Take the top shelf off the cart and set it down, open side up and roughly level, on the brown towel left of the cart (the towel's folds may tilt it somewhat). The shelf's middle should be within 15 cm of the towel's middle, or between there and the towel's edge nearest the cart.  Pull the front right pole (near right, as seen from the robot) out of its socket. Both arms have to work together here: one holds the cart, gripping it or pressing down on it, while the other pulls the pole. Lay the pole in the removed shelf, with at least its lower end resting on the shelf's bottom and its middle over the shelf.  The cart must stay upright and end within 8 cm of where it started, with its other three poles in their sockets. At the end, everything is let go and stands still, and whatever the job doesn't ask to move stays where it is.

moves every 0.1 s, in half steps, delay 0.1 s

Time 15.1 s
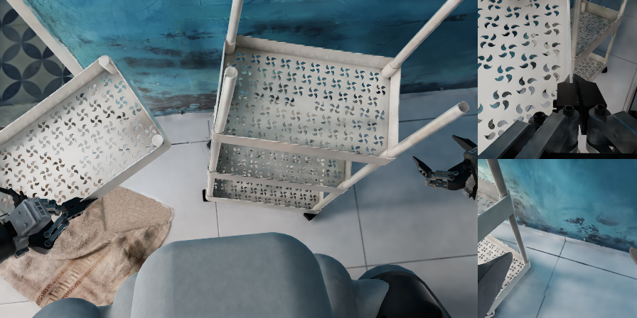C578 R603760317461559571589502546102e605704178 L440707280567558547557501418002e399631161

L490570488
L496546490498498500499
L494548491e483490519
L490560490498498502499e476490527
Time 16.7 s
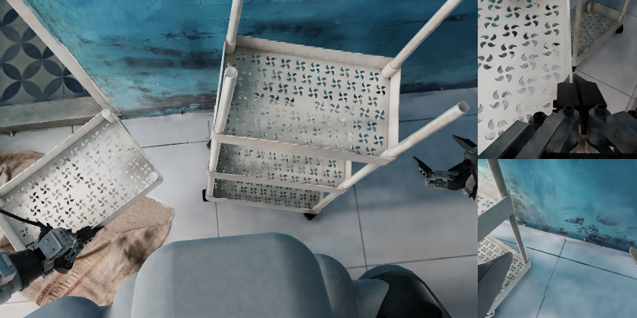C578 R603760317461559571588503546102e605704177 L430755271560564547561501421002e379636179

R490490490 L487570486498498502499
R497494492 L490548492e474516535
R483484485505494505490 L492548491498496500499e472516539
R473474476508490509490 L488562488
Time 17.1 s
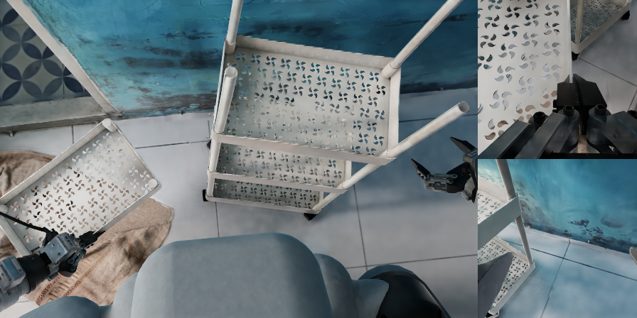C578 R600758315458556571587504549101e604703176 L428766270558566548562502422002e373641185

R475474472508490509493 L487572482496498503499
R485482482505494503500 L488550488
R478480479505494505492 L490548490498498502499
R469470473508490509492 L488560490498498502499
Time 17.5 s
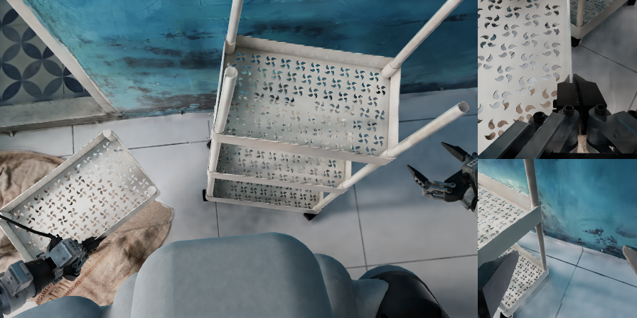C578 R596755311452552571584506553093e601703174 L426777267557567547563502422002e368646192

R466468467510488510494 L487572486496498503499
R478478479507492505500 L490548492
R478480477505492505492 L490548490
R469472471508488509492 L488560490498498502499
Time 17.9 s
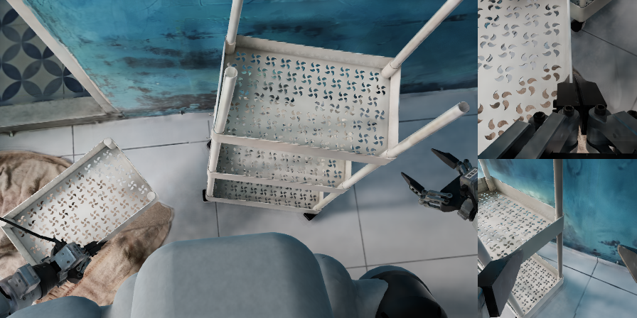C578 R589749306443544570579508560085e598702170 L423790266555569548564502423002e363654201

R466470467508488511494 L483574485
R480480479505494505500 L489550486498498502499e486532549
R478478479507492505491 L487552484
R469470473510488508491 L489562486498498502499
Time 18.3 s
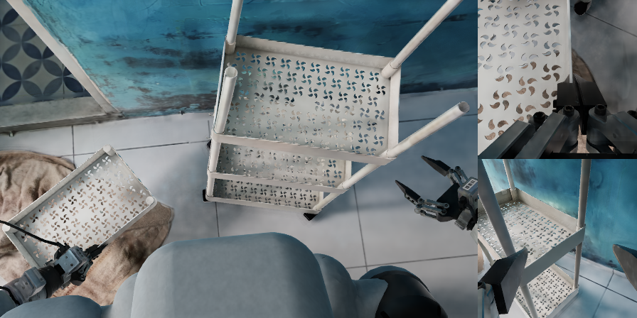C578 R584744300436537567575509566077e595700168 L421801264553570548565503424002e360662212

R466468467508488511494e498476486 L485574484496498503499
R478480477505492505500e506468489 L489550484
R476486478503492506493 L487550484496498503499
R471478475505490507493 L485562486497496505499
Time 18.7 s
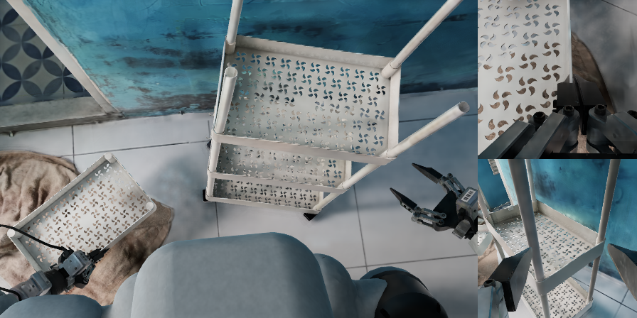C578 R578739295429530564569509572069e594697166 L418813262552571548566503425002e359671221

R469476473508490509495 L487568484
R478482481505494505500e511466492 L489550486
R486490488503496504500e520456497 L488542488498498502499
R490498488 L490540490e505534505
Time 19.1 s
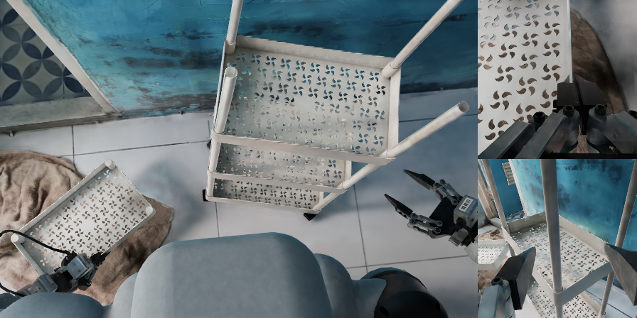C578 R573734292425523562565509575064e594694165 L416824260550573548567503426002e360680229

R492498491 L494536489e506532501
R495496495500498502500 L493530493498498502499
R495494497e519472503 L495522497
R498498498e523466504 L497518496
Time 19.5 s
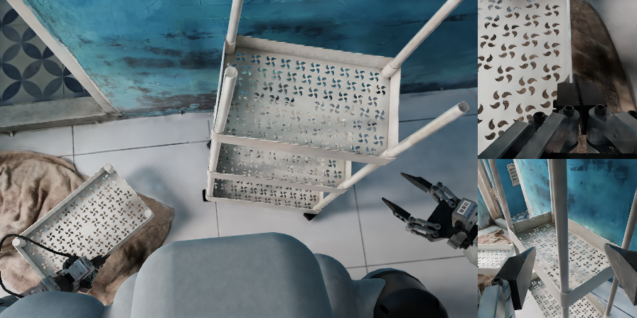C578 R572733290424522561564510576064e596690164 L415831258548574547567503426002e361686230

R497502494500498500500 L497514496
R495500495 L496514499
R497498496 L496512499
R497498496e515476503 L497512496
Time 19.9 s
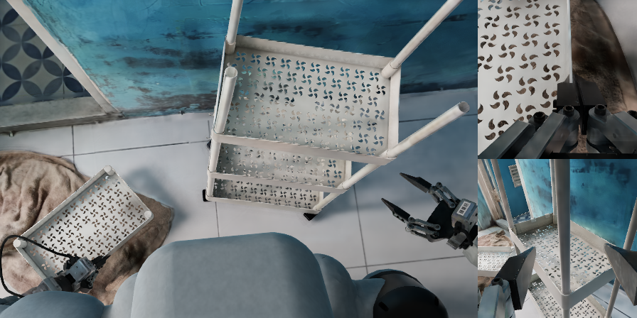C578 R572733290423522560563509577064e598686165 L414834258548574547567503426002e362689231

R497498496e519470505 L499512496e502510487
R495502497 L499508496e500504486
hold
hold
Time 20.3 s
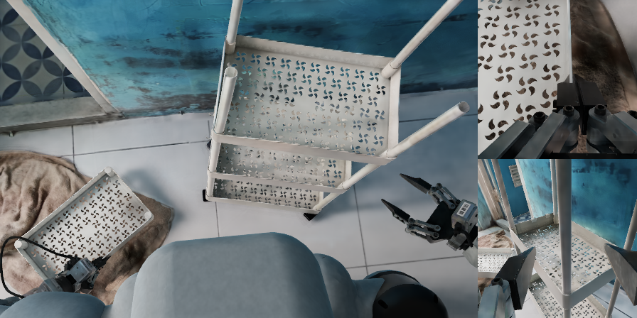C578 R571733290423522560563509577064e600683165 L414836257548574547568503426002e362691230

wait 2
L502504500
L504510497
L502510498
L500512500
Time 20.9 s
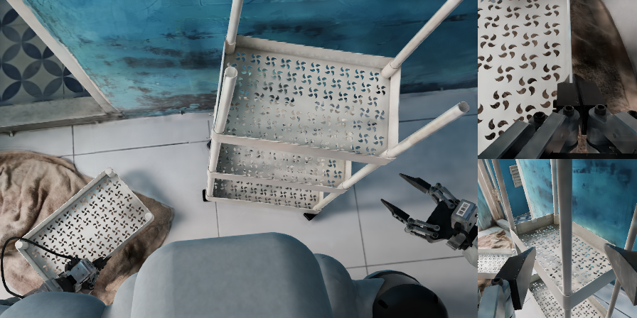C578 R571733290423522560563509577064e600683165 L414837257548574547567503426002e362692230

L498514500
L500510500
L498512500e502508487
L498514500e504510487
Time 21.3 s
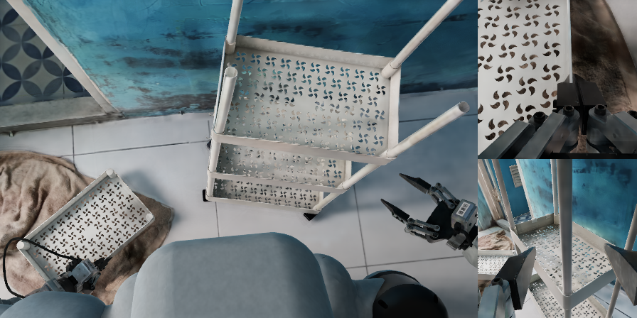C578 R571733290423522560563509577064e600683165 L414838257548574547567503426002e363694231

L500512500
L500512500
L500500500
L500500500
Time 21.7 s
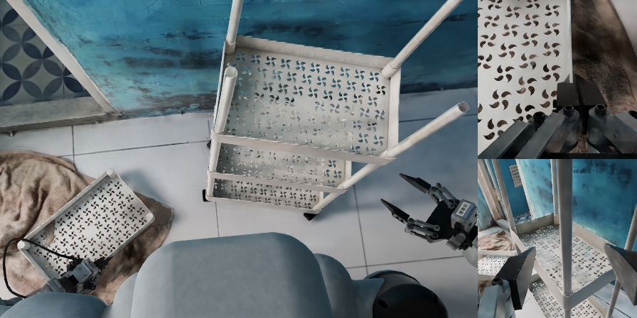C578 R571733290423522560563509577064e600683165 L414840257548573548568503426002e364695229

hold
hold
hold
L502502500500500500523
L500502500500500500523
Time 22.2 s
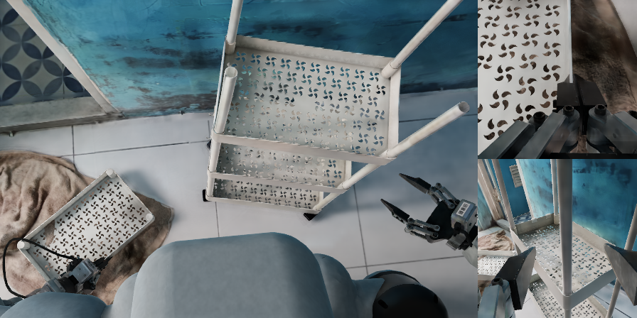C578 R571733290423522560563509577064e600683165 L414840257548574548568503426004e363695229

L500500500500500500519
L498500500500500500506
hold
hold
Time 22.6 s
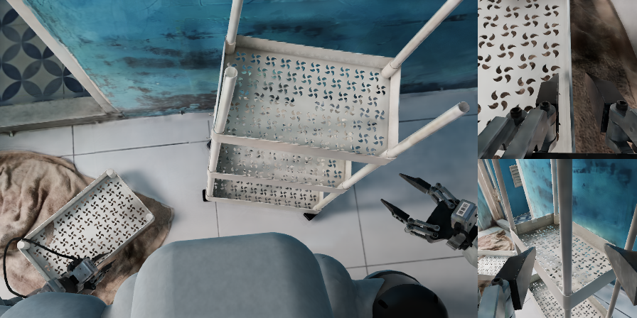C578 R571733290423522560563509577064e600683165 L414840257548574548568503426024e363695229

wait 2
L500494500500500500507
L500486500500500500506
L502456500500500500505
L504428499
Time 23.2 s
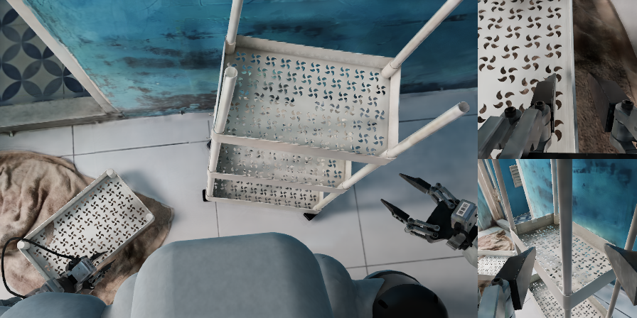C578 R571733290423522560563509577064e600683165 L413838257548574548568504427030e363692228

L508404509503500495500
L516394520505502491500
L518388531505502491500
L517386538506502491500
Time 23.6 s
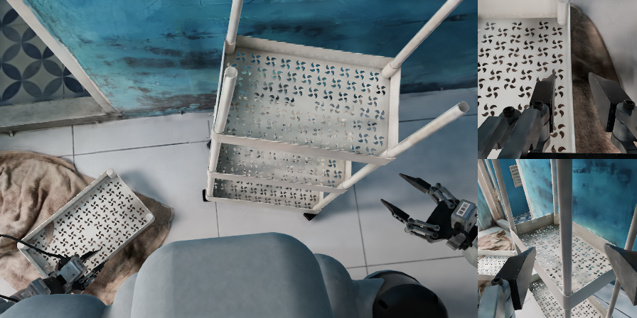C578 R571733290423522560563509577064e600683165 L413820258550572548567503426031e359676222

L519384539508502488500
L515384538508502488500
L515386538506502489500
L515386538506502491500e516418473
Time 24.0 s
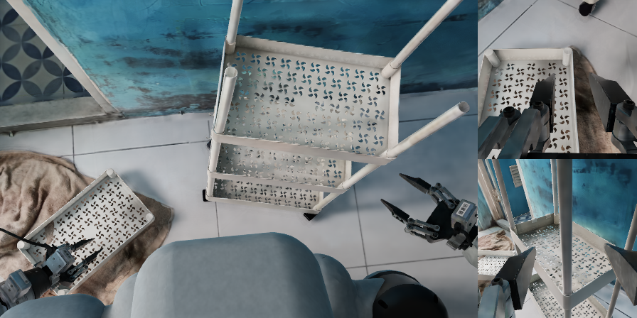C578 R571733290423522560563509577064e600683165 L416797265556566550566500425031e360659213

L513408530507502493500e514436485
L515434518505504493500
L509468506
L503490504
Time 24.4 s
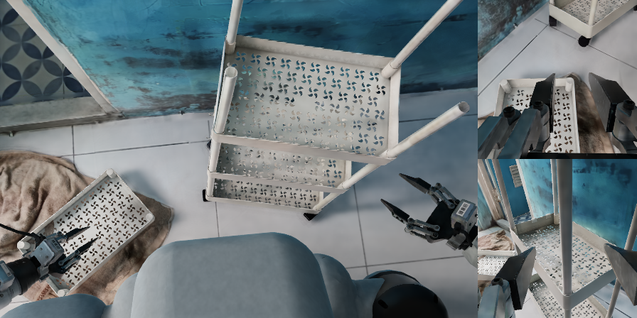C578 R571733290423522560563509577064e600683165 L417781270560562551565500424031e363647209

hold
hold
L505484507
L508468513
L517434526505502495500
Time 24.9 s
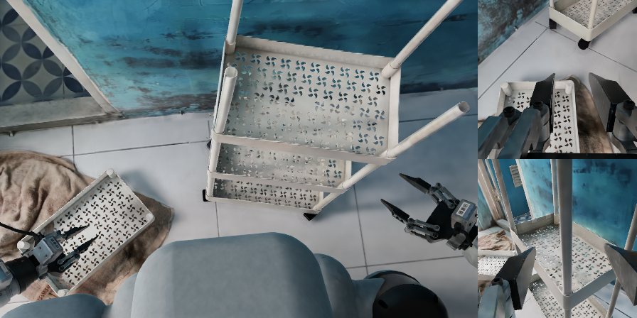C578 R571733290423522560563509577064e600683165 L418778270560562551565500424031e364644208

L524410532507504493500
L525396540509504492507
L528390544509504492507
L530388543508506490509
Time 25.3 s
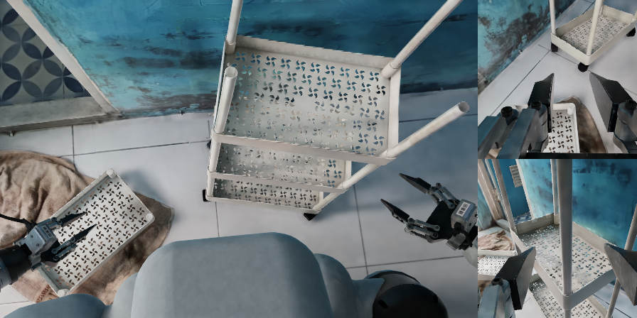C578 R571733290423522560563509577064e600683165 L422761277564557552564499423034e368635202

L530388542508506490505e538460451
L528390542507504493506e537468445
L526386544509504494500
L528386542509506494506
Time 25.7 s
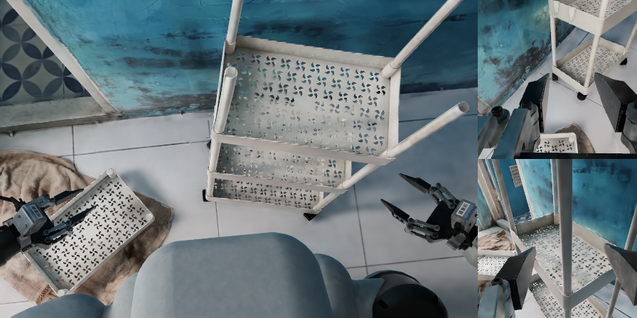C578 R571733290423522560563509577064e600683165 L426741284568551553562498422041e375627194

L527388540509506492505
L531390539509506492506
L531392537507506495500e524494465
L538392532507508495500e525494467
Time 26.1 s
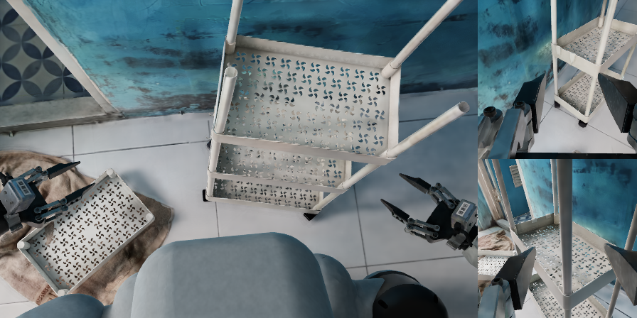C578 R571733290423522560563509577064e600683165 L432716293573543553559499420049e382622187

L545390527508508497500
L552394519504508497500
L556396517504510499500
L556396517504510499500
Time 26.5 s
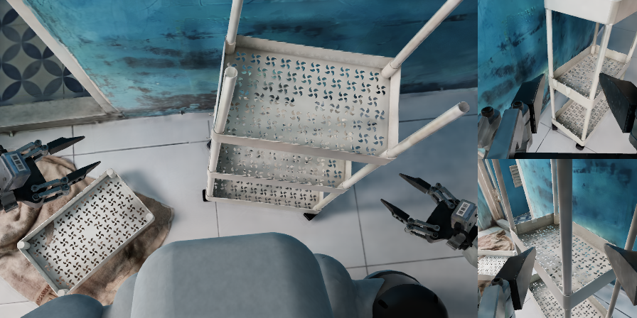C578 R571733290423522560563509577064e600683165 L441694298577539551556499417050e386620182

L556396517504510499500
L558396516504510499500
L556396517504510499500
L554396517506510499500
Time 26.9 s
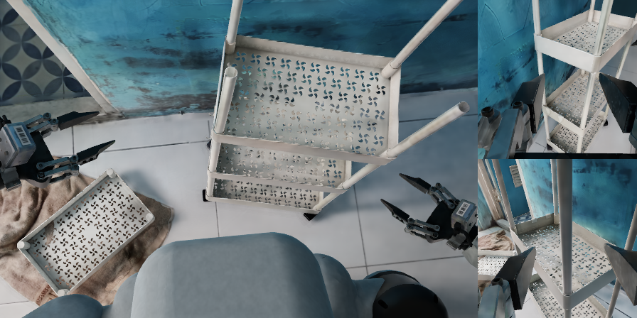C578 R571733290423522560563509577064e600683165 L451675302580537547551498414050e388620180

L554398519506510499500
L554398519504510497500
L552396519504508497500
L552398521504508499500
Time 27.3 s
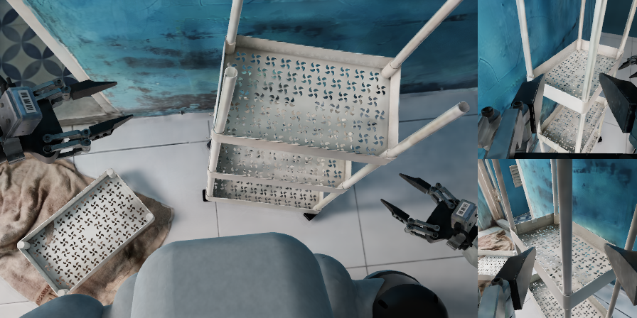C578 R571733290423522560563509577064e600683165 L463651305585533542545499411050e385620185

L554400521504510499500e485480553
L567420525502516502500e485468576
L580436527503522504500
L579468525499524506500
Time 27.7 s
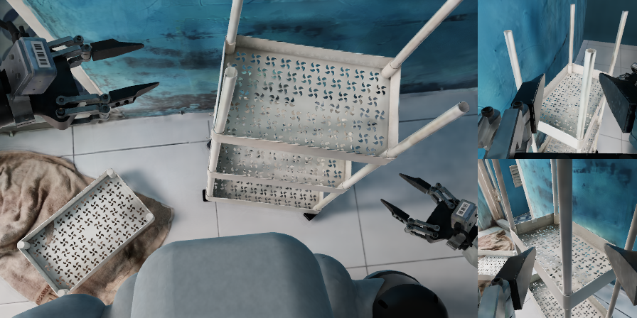C578 R571733290423522560563509577064e600683165 L476633309588532535536500407050e383614197

L573488522499524508500
L571496520499522506500
L547496516499514504500e515474562
L547498516499516504500e516476566
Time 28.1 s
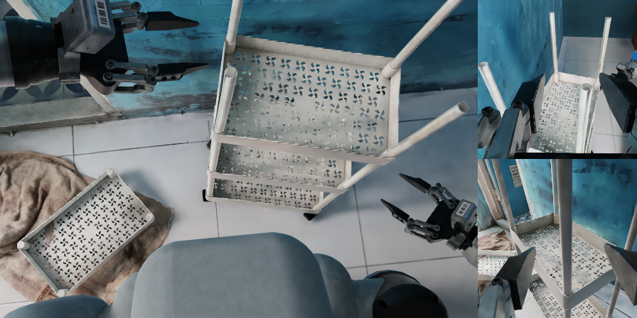C578 R571733290423522560563509577064e600683165 L490630313591536520521501402050e389602214

L560496518499520506500
L571498520497524507500
L547496516499516504500
L547498516499514504500
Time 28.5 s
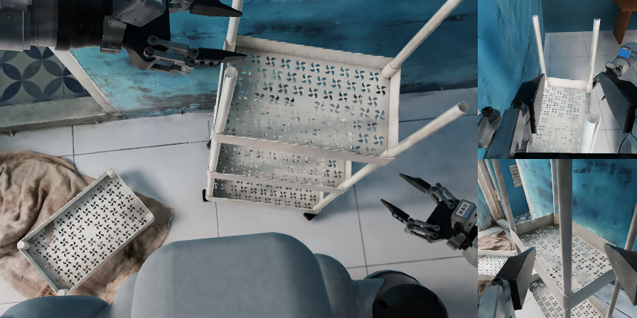C578 R571733290423522560563509577064e600683165 L502629316591540507508501400050e395596229

L563498513499520504500
L574502515499524506500e546486589
L545502512501514504500e521500561
L545508502498510502500
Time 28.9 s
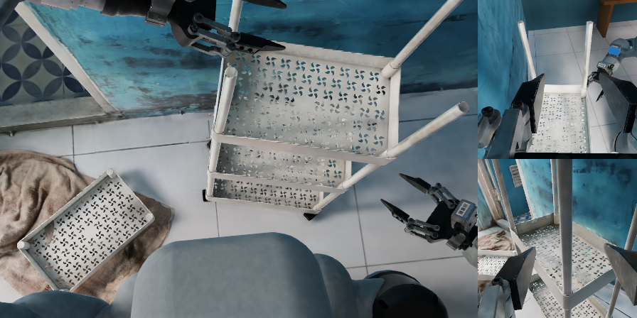C578 R571733290423522560563509577064e600683165 L513629318590543495494500400050e404592242

L557518492498512502500
L571526488496516503500
L542514495498510502500
L539518489498508502500e511506530
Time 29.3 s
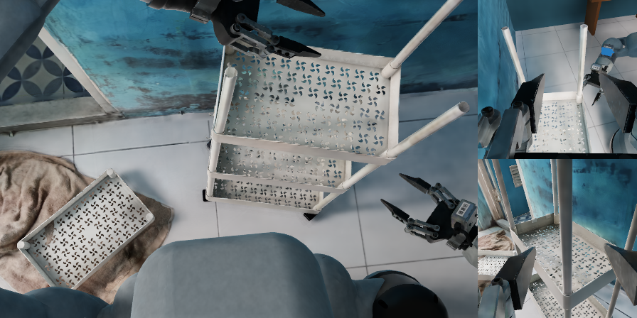C578 R571733290423522560563509577064e600683165 L524633316588545487486499401050e409592250

L548526483498508500500e512506534
L563538475496510501500
L544528482496508503500
L544526482498508502500
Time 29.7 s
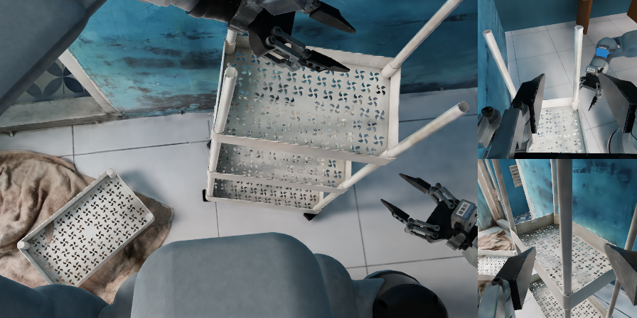C578 R571733290423522560563509577064e600683165 L533638313587545481480497402050e414592256

L551528481498510500500
L563536475496512503500e525512548
L542524485498506500500e509516539
L538518485498506500500
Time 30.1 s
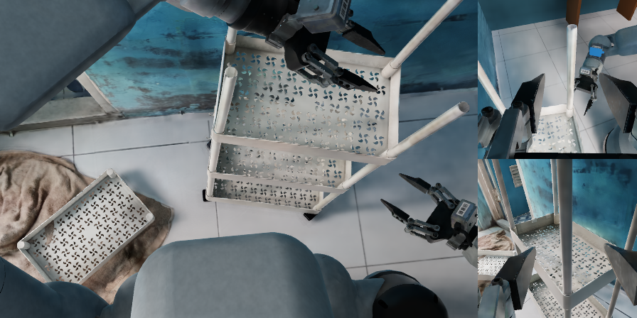C578 R571733290423522560563509577064e600683165 L542643310585546476474496403050e419592262

L538522485498508500500
L540522485498508500500
L531516491e504518534
L525512492498504500500e498522533
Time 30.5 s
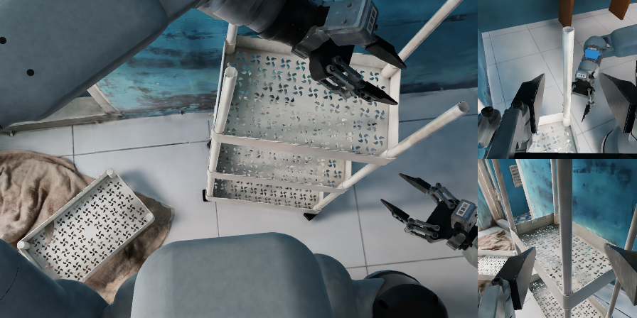C578 R571733290423522560563509577064e600683165 L551647307584546471470495405050e423594268

L519508491
L517508495
L513508496500502500500
L513508496e496518523
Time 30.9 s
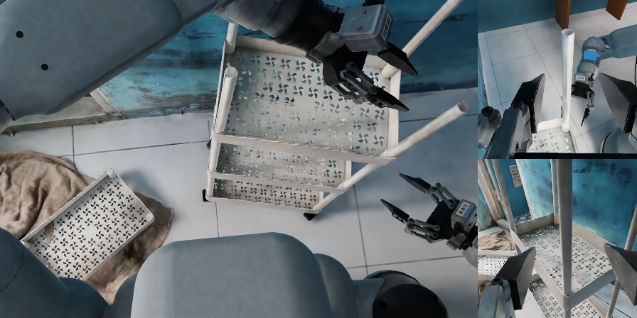C578 R571733290423522560563509577064e600683165 L554649305583546469468494405050e423596272

L514508498e493522528
L513504496498502500500
L510504496
L506502499
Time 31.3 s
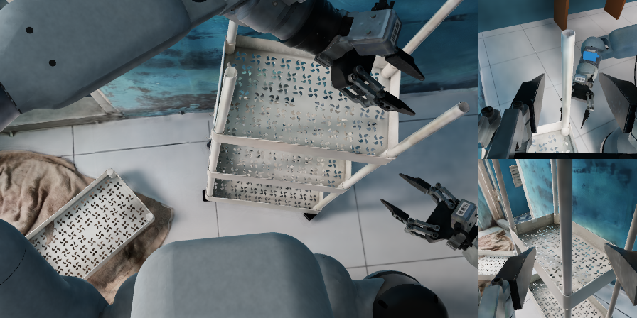C578 R571733290423522560563509577064e600683165 L557650304582546468467493406050e423599275

Le494510511
Le494510509
hold
hold
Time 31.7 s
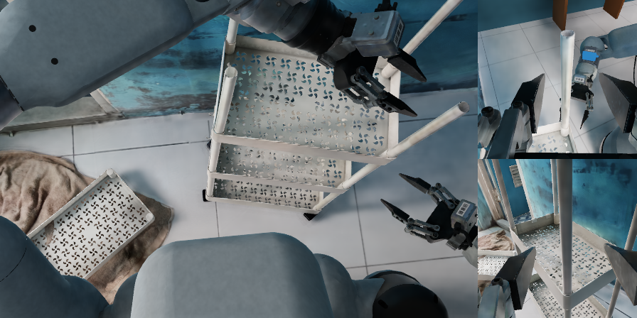C578 R571733290423522560563509577064e600683165 L557651304582547467466493406050e423600277

hold
R493502505500498500494 L508506497
R486504513500498500494 L515510493
R470508524500500502487 L529522481
R462510527500500502490 L537526477e511518527
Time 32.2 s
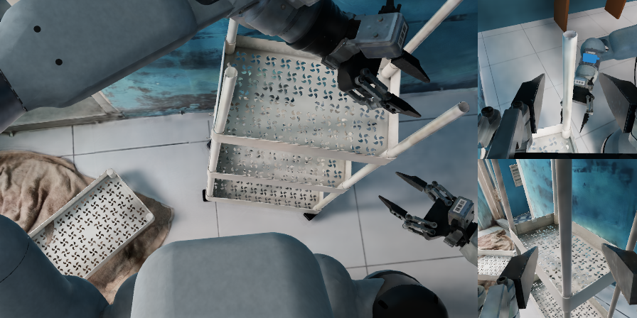C578 R569734291423522560563509577058e601683166 L559652304583546468467494406050e424600277

R463506523500498502493e515508514 L533524478e505522530
R473504519500498500486 L525516481498502498488
R478506516500500500487 L522514486500502500488
R480504514500500500491 L518514487500502500492
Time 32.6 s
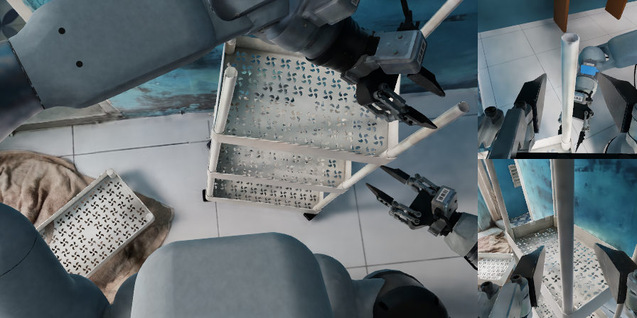C578 R564735296423522560563510577043e604685168 L565656301583546468467494406044e426603281

R483504509 L516510489e500518520
R487502508 L513508492e494522521
R489502508 L510506490
R493500505 L505504495
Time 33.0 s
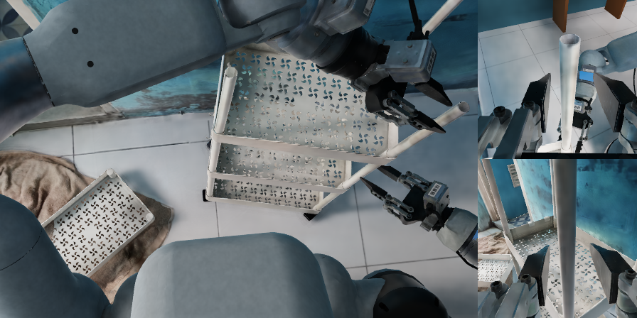C578 R561736298423522560563510577038e605687170 L568657299582546467466494406039e426605284

R492502503500500500474 L507506495500500502474
R491504506500500500474 L509506494500500500474e497518517
R489502506500500502481 L511506492500500500481e495522519
R495500505500500500482 L505504493498500500482
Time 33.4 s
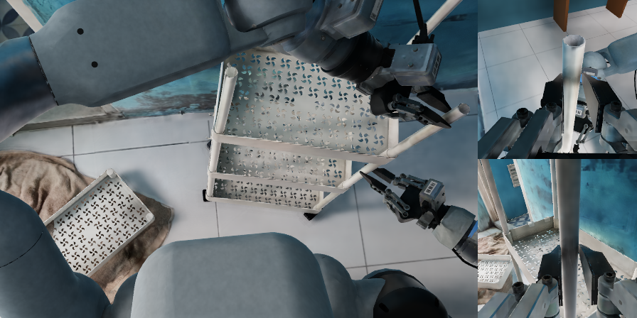C578 R559737299423522560563510577017e605687170 L570658299582547468467494406018e427606285

R498500502500500500484 L501502494500502500485
R498500502500500500485 L499502494500502500486
R500500502500500500485 L499502494498502500486
L499502494
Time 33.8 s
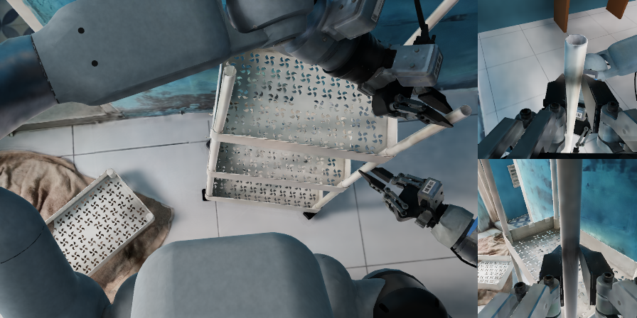C578 R559737299423522560563510577016e605688170 L570659299583546468467494406015e426608287

L499502494
L499502494
L499502494
L499502496
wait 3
L500500498
L502496498
L502490500
L502482500
L504466501e493508505
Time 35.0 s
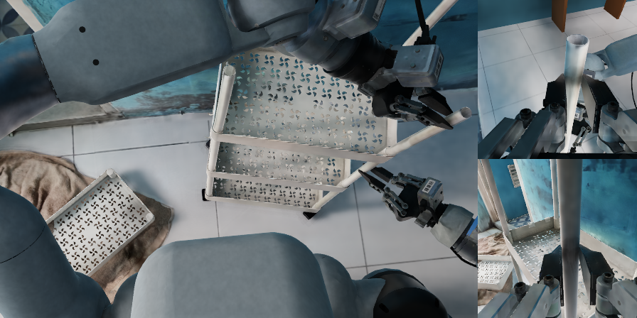C578 R559737300423522560562510577016e605688171 L570658298582547467466492406015e427608287

L507450503e493508505
L505428505503500493490
R500506498 L501410508503500491490
R499510494 L483398509504498489490
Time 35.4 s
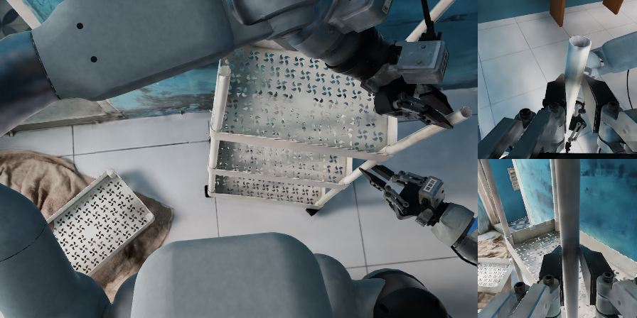C578 R559735301423520560563509577016e605688171 L569656298579550466466490406016e426609287

R501518492 L470386511504498487490
R501512494 L450404517505498491490e453494474
R497500494 L442448518e454500480
R497500494 L454458518
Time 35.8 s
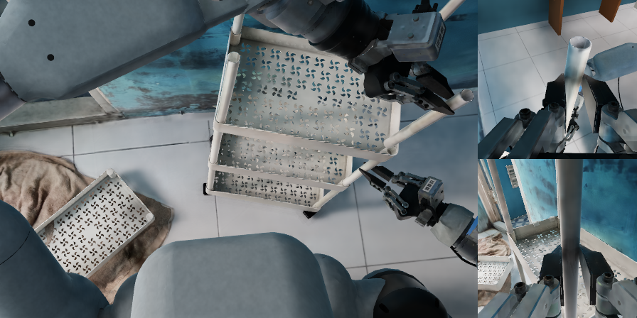C578 R559736300423521560563510577016e605688171 L563641298581547466465492407016e421607283

R497500496 L470470515
L488484512
L496490513
L500494510
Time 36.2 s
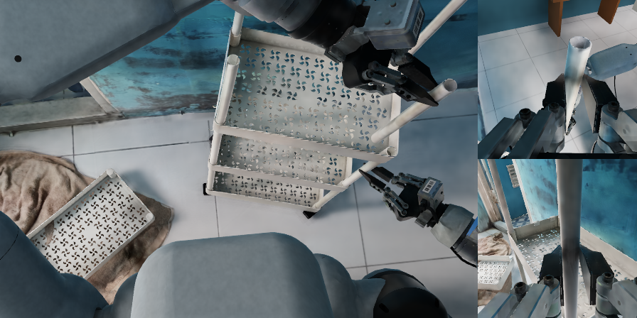C578 R559737300423522560563510577016e605688170 L556635298582546466465492407016e416607281

L500494510
L500494510
L500494510
L499496506
L499498504
